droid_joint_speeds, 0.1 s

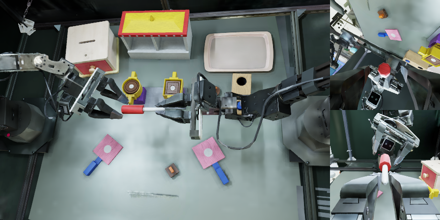R joints 0 -6 59 1 -54 -1, -7 -40 210, -1 100 0, 100 1 -1, 9. L joints 15 -15 38 -59 35 -139, -5 59 212, -33 -73 -59, 87 1 -50, 53. Camera -241 -192 854, 33 20 -92, 7 -98 -18

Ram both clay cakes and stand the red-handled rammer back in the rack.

[0.00, 0.00, 0.00, 0.00, 0.00, 0.00, 1.00, -0.03, 0.08, -0.07, -0.01, -0.04, -0.01, 0.19]
